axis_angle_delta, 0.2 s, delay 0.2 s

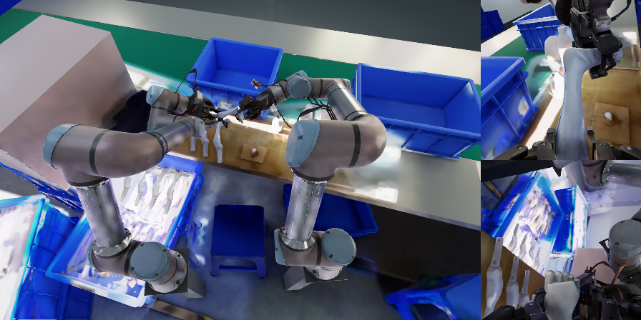R 564 -10 247, -18 89 -42, -13 40 91, 51. L 614 70 199, 12 -79 -60, -98 -2 -18, 37. Camera -180 22 1066, 53 -3 -85, -7 -100 -1

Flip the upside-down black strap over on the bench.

right position: 0.1 -0.5 0.3; rotation: -0.65 -0.67 -0.36 0.3; gripper: 4.2
left position: 0.1 0.3 -0.3; rotation: 0.66 0.46 0.59 0.4; gripper: 2.0
